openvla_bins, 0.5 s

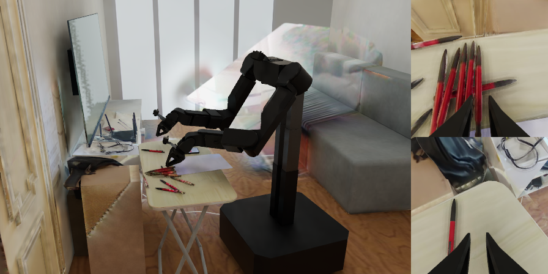R -266 -17 2127, -64 65 41, 25 -33 91, 19. L -185 133 1857, -67 71 20, -8 -34 94, 20. Camera 803, 0 -94 -34

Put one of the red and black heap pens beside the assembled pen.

130 120 136 128 128 128 50 128 128 128 128 128 128 56
